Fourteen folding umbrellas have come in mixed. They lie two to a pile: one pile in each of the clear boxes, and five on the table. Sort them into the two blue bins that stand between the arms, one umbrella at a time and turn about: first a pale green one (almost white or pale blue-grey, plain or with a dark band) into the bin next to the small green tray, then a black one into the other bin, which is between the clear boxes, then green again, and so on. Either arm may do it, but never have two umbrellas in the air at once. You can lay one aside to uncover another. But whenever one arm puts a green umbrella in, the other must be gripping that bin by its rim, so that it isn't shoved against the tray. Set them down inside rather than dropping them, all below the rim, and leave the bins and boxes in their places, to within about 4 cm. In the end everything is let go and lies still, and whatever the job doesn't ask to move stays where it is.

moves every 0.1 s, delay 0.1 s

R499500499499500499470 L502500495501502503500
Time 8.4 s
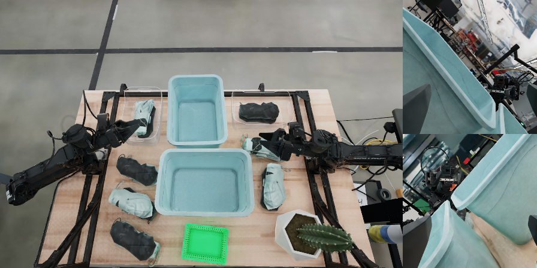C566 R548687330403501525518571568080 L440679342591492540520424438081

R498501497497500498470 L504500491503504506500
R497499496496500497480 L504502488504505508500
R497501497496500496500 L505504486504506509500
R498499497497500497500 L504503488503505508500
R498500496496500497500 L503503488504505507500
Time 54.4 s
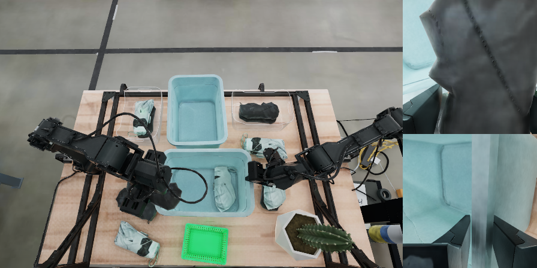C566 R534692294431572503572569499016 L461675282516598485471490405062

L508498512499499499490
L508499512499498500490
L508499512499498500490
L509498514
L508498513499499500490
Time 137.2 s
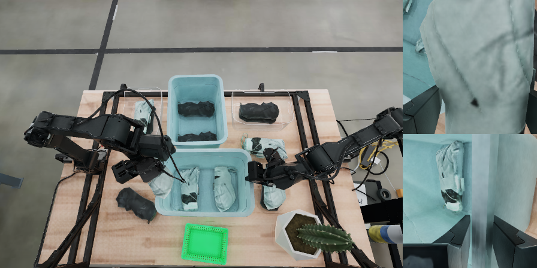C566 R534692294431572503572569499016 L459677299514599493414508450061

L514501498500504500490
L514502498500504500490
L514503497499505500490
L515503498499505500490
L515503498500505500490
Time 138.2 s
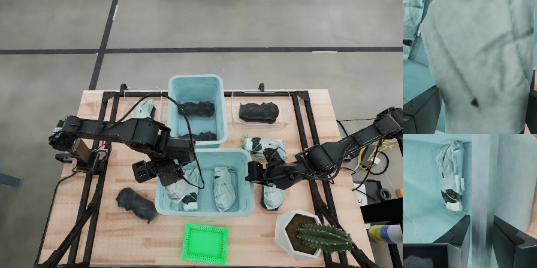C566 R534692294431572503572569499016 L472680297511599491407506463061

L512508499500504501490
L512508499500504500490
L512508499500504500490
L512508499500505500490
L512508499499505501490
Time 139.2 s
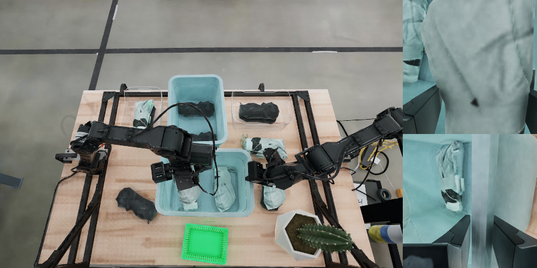C566 R534692294431572503572569499016 L483691296506599489403503477061

L509510500500504500490
L509510500500504500490
L510510500500504500490
L508508500
L507509500500503500490
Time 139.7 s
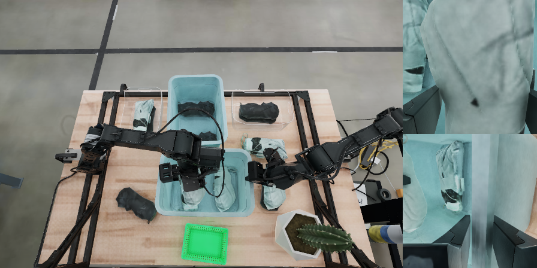C566 R534692294431572503572569499016 L487696296504599489402502482061

L508510500500503500490
L507512500500503501490
L508512500500503501490
L508513500500503501490
L509513500500503500490
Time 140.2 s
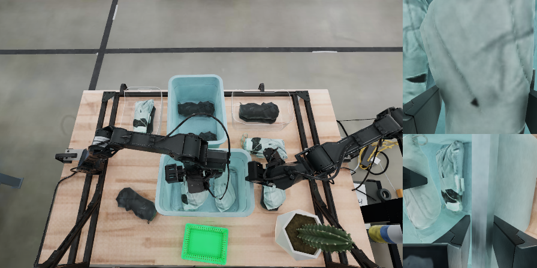C566 R534692294431572503572569499016 L491702296501599489401500487061

L507510500499503500490
L507509500499503500490
L507511500500503500490
L507513500500503500490
L507512500500503500490
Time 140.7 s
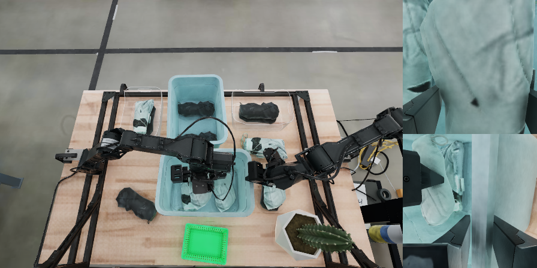C566 R534692294431572503572569499016 L494709296500599488400499492061

L507512501500503501490
L507511499500503501490
L507511500
L506510500500502500490
L505510500
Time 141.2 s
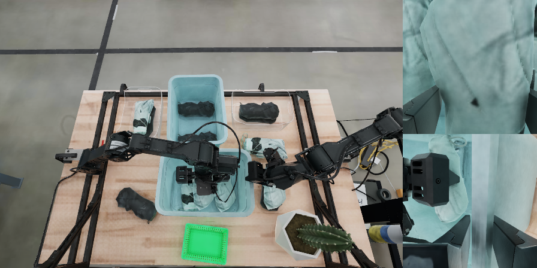C566 R534692294431572503572569499016 L497715296498599489400498496061

L505510500500502500490
L504509500
L504507500500502500490
L503506500
L502505499
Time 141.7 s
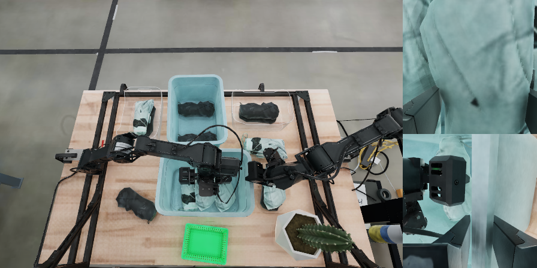C566 R534692294431572503572569499016 L499719296498599489400498499061

L502505500
L502505500
L502506500
L502506499
L501507500
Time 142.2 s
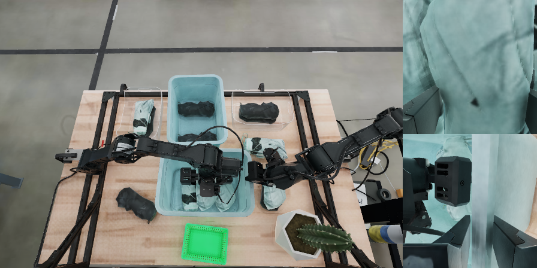C566 R534692294431572503572569499016 L500721296498599489400498499061

L501506501500501500490
L502504500
L502504500
L502503500
L501502500
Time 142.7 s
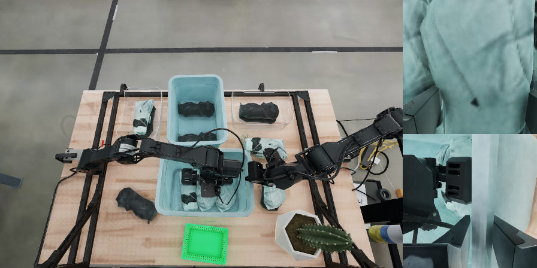C566 R534692294431572503572569499016 L501724296498599489400498500061

L499504500
L499505501
L500503500
L500502499
hold
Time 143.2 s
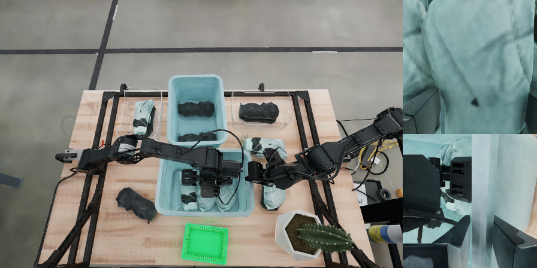C566 R534692294431572503572569499016 L500726296498599489400498500061

hold
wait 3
L500500500500500500515
L500500500500500500515
L500495501501500500513
L500491501
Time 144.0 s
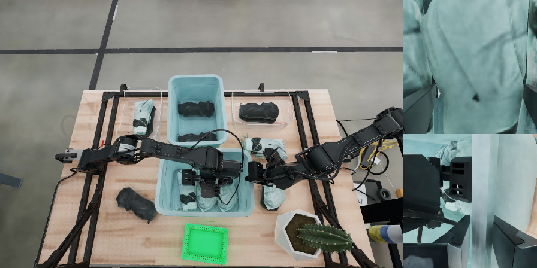C566 R534692294431572503572569499016 L501725296499599489400499500074

L499487502
L496486503500499501500
L496485504
L495487503
L495489503500499501500
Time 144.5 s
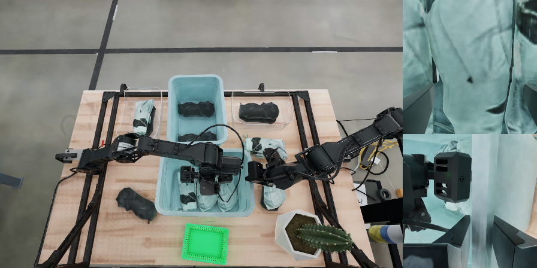C566 R534692294431572503572569499016 L499718298498599489400497499074

L494488502
L493488503499497501500
L492487502499497500500
L492488502499497500500
L493487502500498500500
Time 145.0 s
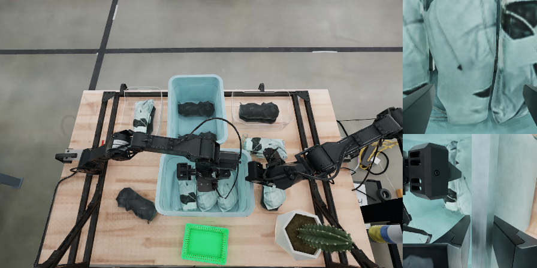C566 R534692294431572503572569499016 L497712299498599488400497496074

L493486501500497500500
L492487501
L493490502500498500500
L493490499500497500507
L492490498499496500507
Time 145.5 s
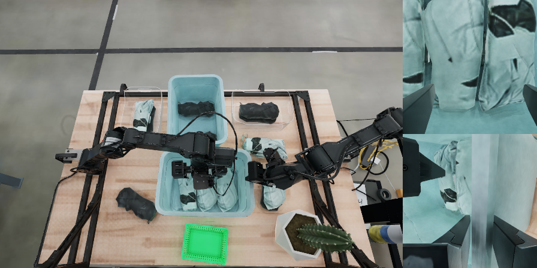C566 R534692294431572503572569499016 L493706300499599488400498492077

L491489498499496500500
L490489497500496500500
L491488497500496500500
L491488497500496500500
L491488498500496500500
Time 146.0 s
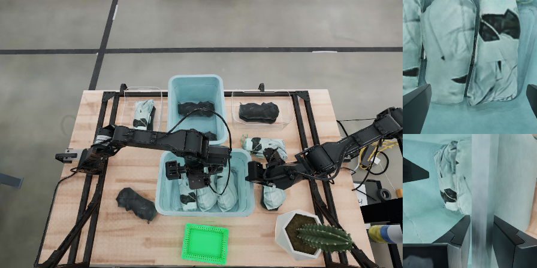C566 R534692294431572503572569499016 L489699298500599488401498485080

L491490498500496500500
L491492498500496500500
L490491496500496500500
L490490496500495500500
L490490495500495500500
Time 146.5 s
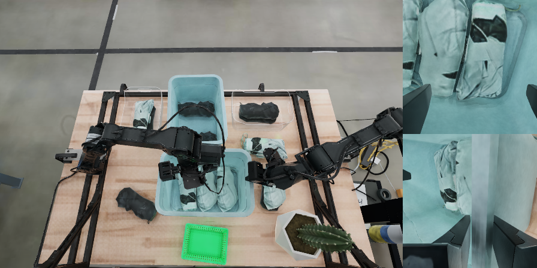C566 R534692294431572503572569499016 L485694297502599488403499477080

L490491496500495500500
L490489497500495500500
L490490496500495500500
L491492496500496500500
L490492497500495499500
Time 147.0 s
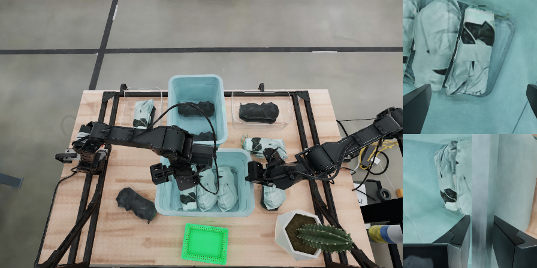C566 R534692294431572503572569499016 L480689295504599488405500469080

L488494496500495500500
L487493495500495500500
L487494496501495500500
L487494496500495500500
L487494496500495500500
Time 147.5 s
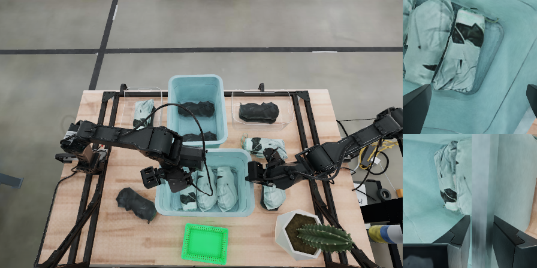C566 R534692294431572503572569499016 L474685293505599489408501461080

L487494495500495500500
L489494496500495500500
L488497497501496500500
L487499497501496500500
L485500496500495500500
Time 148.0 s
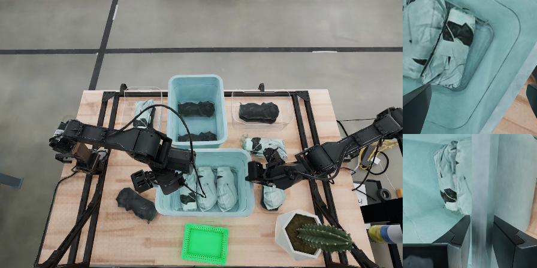C566 R534692294431572503572569499016 L468682291507599490411501454080

L485500495500495500500
L485499495500495500500
L486498496501495500500
L486499496500495500500
L487500496501496500500
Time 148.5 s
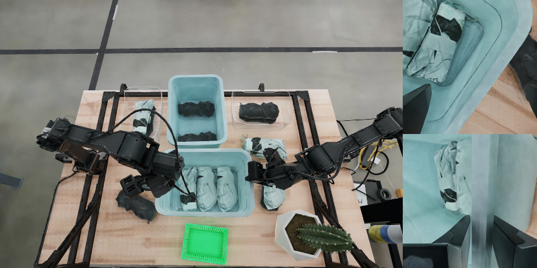C566 R534692294431572503572569499016 L461682288508599491416502446080

L487501496500496500500
L487503497500495500500
L486504497500495500500
L486503496501495500500
L485504496501495501500
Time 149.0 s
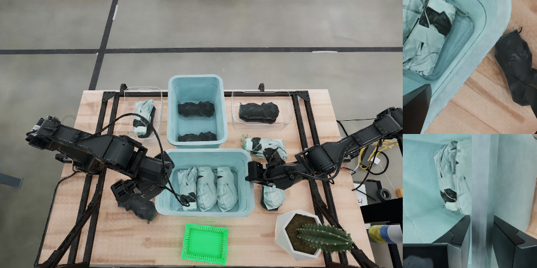C566 R534692294431572503572569499016 L454682286509599492420502440080

L486504497500495501500
L486504497500495500500
L488504497500496500500
L489506496500496500500
L490509497500495500500
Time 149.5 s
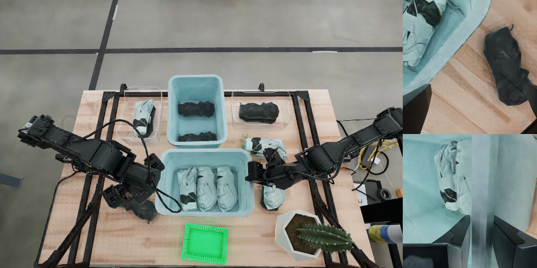C566 R534692294431572503572569499016 L448684285509599492425502434080

L489511497501495501500
L490510496500495501500
L490510496500496500500
L489511497500496500500
L490512497500495500500
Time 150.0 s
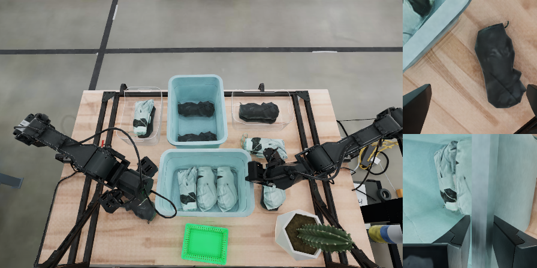C566 R534692294431572503572569499016 L443689283510599494431502428080

L491509497500496501500
L493510497500496501500
L493512497500496501500
L493513497500495500500
L492513497501496500500
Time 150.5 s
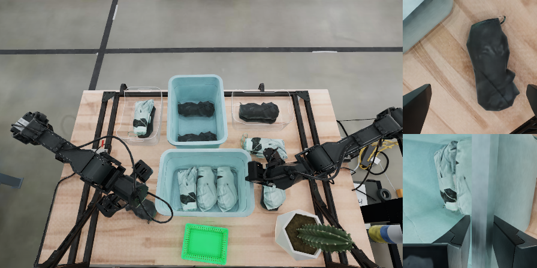C566 R534692294431572503572569499016 L439695281509599494437501423080

L493513497500496500500
L493513498500496501500
L493512497500496501500
L494509498
L496508498500498500500
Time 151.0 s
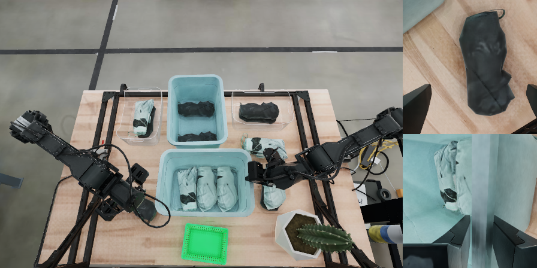C566 R534692294431572503572569499016 L436700280509599495442501419080

L496508499500497500500
L496509499500497500500
L496508499
L497507500500498500500
L496507499500498501500
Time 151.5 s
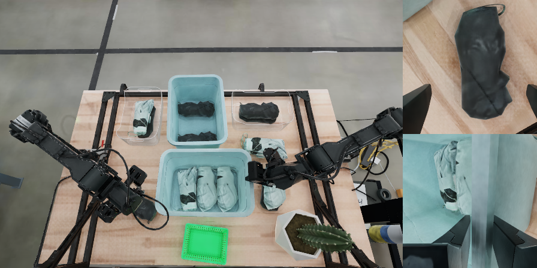C566 R534692294431572503572569499016 L434704279509599495444501417080

L496506499
L497506499500498500500
L497505499
L497504499500498500500
L497504501
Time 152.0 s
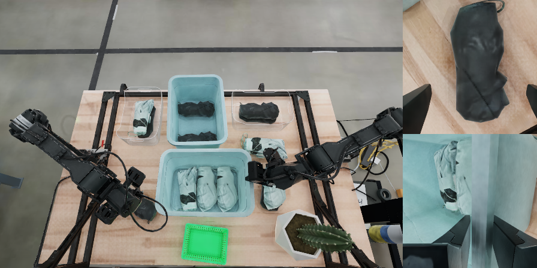C566 R534692294431572503572569499016 L432706279509599495447501415080

L499503500
L498504499
L498505499500499500500
L497505499
L497505499500498501500
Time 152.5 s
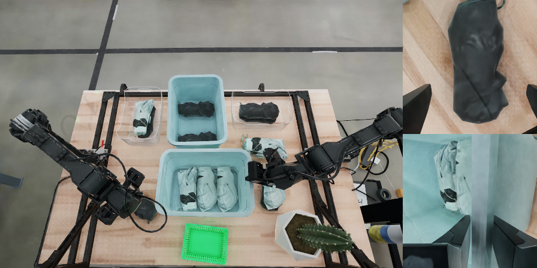C566 R534692294431572503572569499016 L432708278509599495449500414080

L497505500
L497504500500498500500
L498503500
L499501500
hold
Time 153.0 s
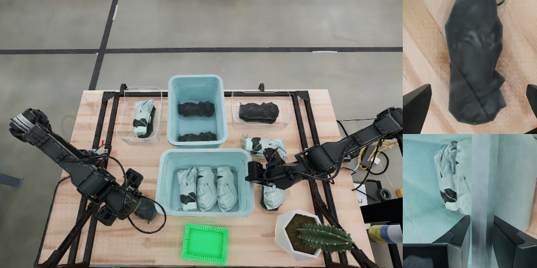C566 R534692294431572503572569499016 L431710278509599495451500413080

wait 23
L501506499
L502512498
L501515498
L502516499
L502515499
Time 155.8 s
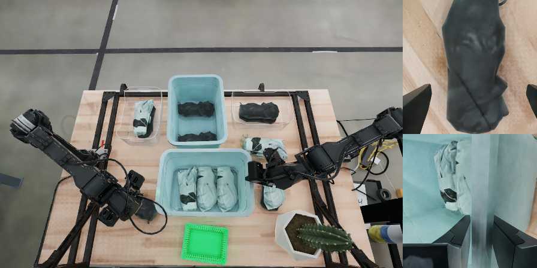C566 R534692294431572503572569499016 L431715277509599495450500413080

L501513499
L501512500
L500514500
L501515500
L501515500
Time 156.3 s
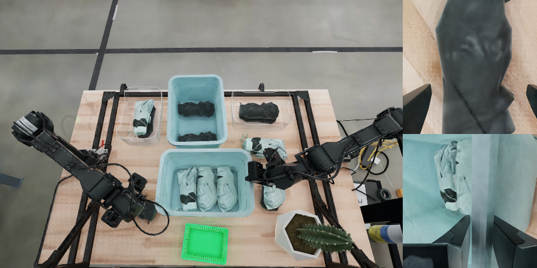C566 R534692294431572503572569499016 L432722277509599495450500413080

L501515500
L500509500
L501510501
L500513501
L500510501
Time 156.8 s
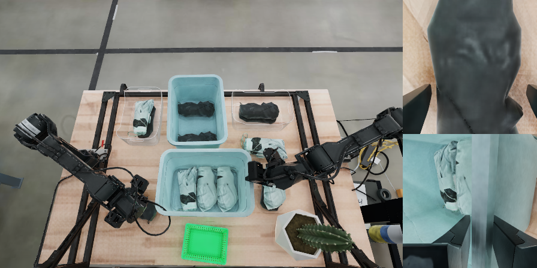C566 R534692294431572503572569499016 L432728277509599495450500413080

L500504501501499500460
L499501501501499500460
L500500500501500500460
L499500501500500500460
L500494500500500500460
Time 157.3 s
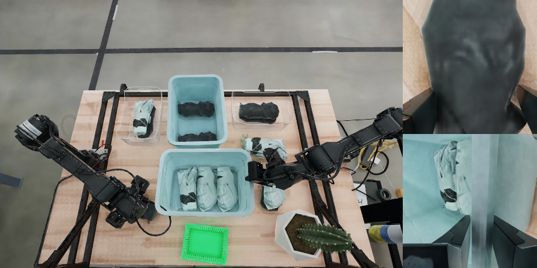C566 R534692294431572503572569499016 L432729277509599496451501413063

L499489501500500500460
L500490500500500500460
L500490501
L500487501
L500484501
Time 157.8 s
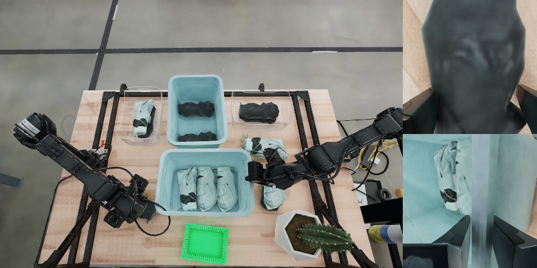C566 R534692294431572503572569499016 L432724277509600496451501413063

L499484501
L499485501
L499486501
L500486503
L501486505500499499490
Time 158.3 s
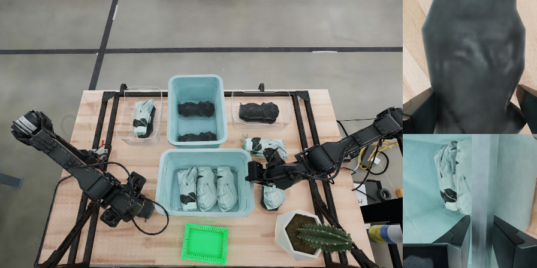C566 R534692294431572503572569499016 L431717278509600496451501413063

L501486506
L500485505
L501485505500498499490
L500486505
L500485505
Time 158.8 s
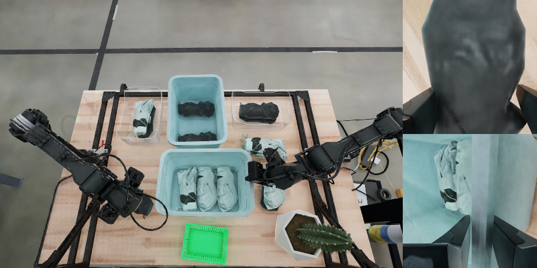C566 R534692294431572503572569499016 L432710280510599496452501412063

L500487505
L501487506500499499490
L501486506
L501486506499498499490
L501486506
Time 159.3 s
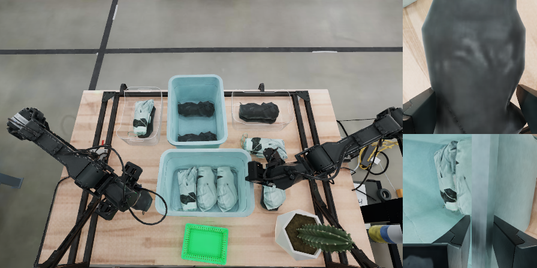C566 R534692294431572503572569499016 L432703283511599496454502411063

L501486507
L502486507500499499490
L501486507
L502486506500499499490
L502487507
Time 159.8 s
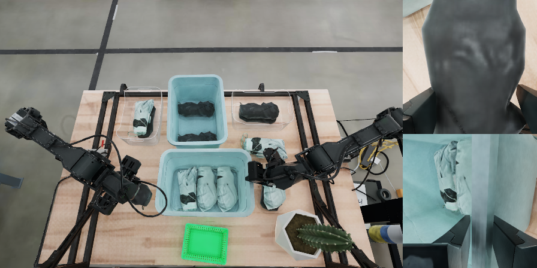C566 R534692294431572503572569499016 L433696286512599496456502410063

L502487507500498499490
L502487508
L502489506
L501495503
hold
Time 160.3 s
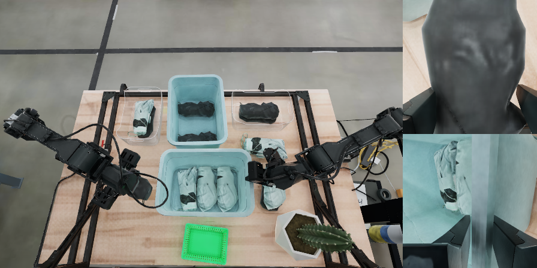C566 R534692294431572503572569499016 L434691289513599496457502410063

hold
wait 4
L502494503500499499490
L503490506500498499490
L503487507500498498490
L503487507
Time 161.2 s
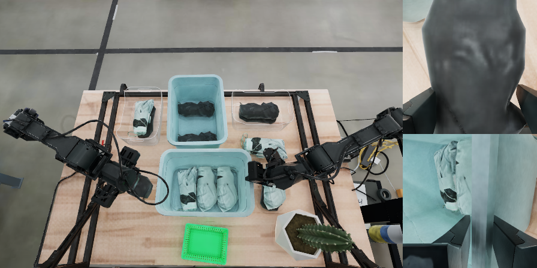C566 R534692294431572503572569499016 L435688291514599496459503409063

L503491505500499499490
L504493506
L506492507500498499490
L508490508
L508490508500498500490
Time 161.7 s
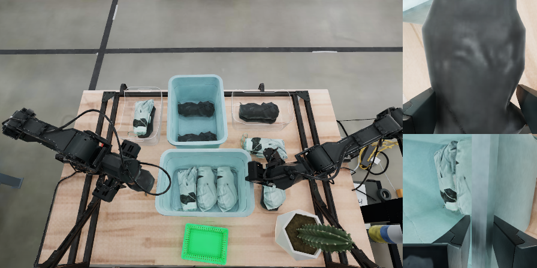C566 R534692294431572503572569499016 L437684295516599497462503408063

L509490509500498499490
L508491508500498499490
L506493506
L507495506501498500490
L510495507
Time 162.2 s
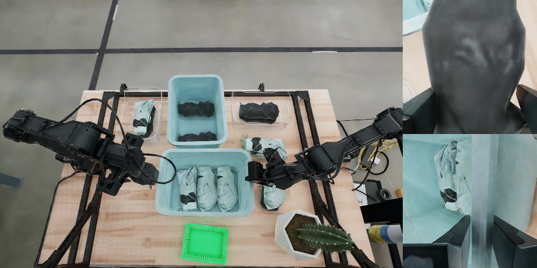C566 R534692294431572503572569499016 L441680298517598498464504407063

L512495509500498500490
L511495508
L511495508500498500490
L511494508500498499490
L511495508501498499490
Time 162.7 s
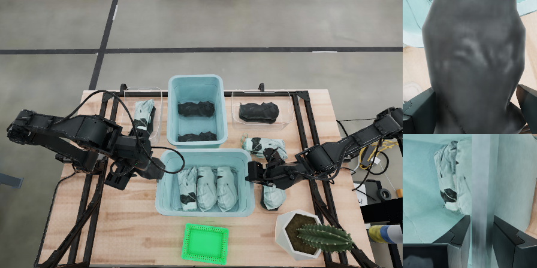C566 R534692294431572503572569499016 L447677303518598499468504406063

L511495508
L512496508500498500490
L512497509
L512498508500498499490
L512497508
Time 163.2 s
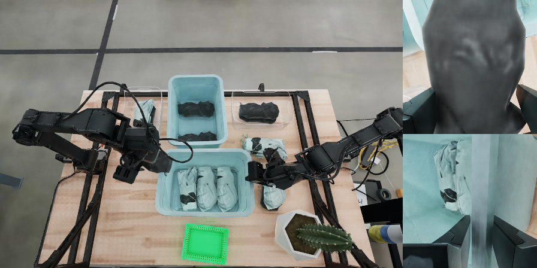C566 R534692294431572503572569499016 L453676307518598499470505405063

L512497508500498500490
L512497508
L512498508500498500490
L512498508
L512498508500499499490
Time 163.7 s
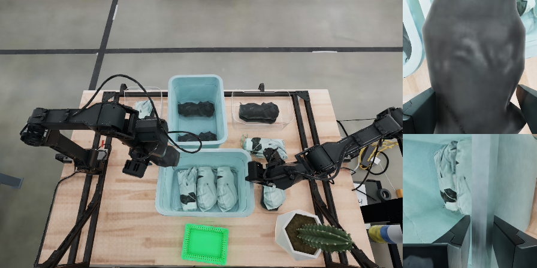C566 R534692294431572503572569499016 L459675311519598500473505404063

L512499508500499499490
L512499509501498499490
L512500509
L512499509500498500490
L512500508
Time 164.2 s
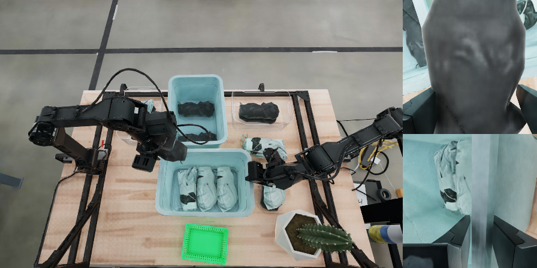C566 R534692294431572503572569499016 L465674316520598501476506403063

L512500508500498500490
L512500508
L511500509500498500490
L512500510
L512501509500499499490
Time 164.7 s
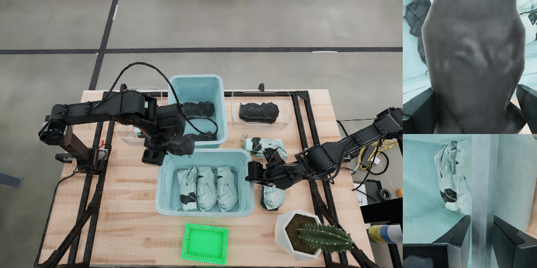C566 R534692294431572503572569499016 L471674320520598502479506402062

L512501509
L511501509500498499490
L511500509
L512501508500498500490
L512501510
